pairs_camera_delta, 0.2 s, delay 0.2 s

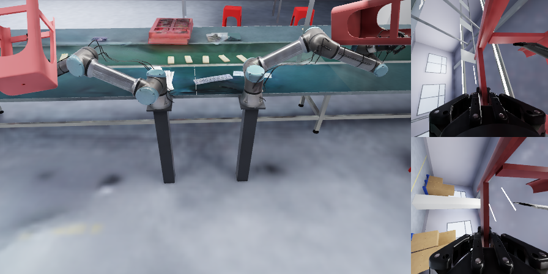R 1112 -529 1478, 48 11 -87, -24 -94 -25, 18. L -1092 -626 1693, -38 -92 5, 17 -12 -98, 20. Camera 1745, 0 -77 -64

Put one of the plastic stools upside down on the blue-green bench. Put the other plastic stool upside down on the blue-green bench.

R: position x=-9 y=-27 z=+10 rotation rx=-4.6 ry=+2.5 rz=-1.6 grip=-18 | L: position x=+14 y=-23 z=+9 rotation rx=+4.0 ry=+2.3 rz=+3.4 grip=-19
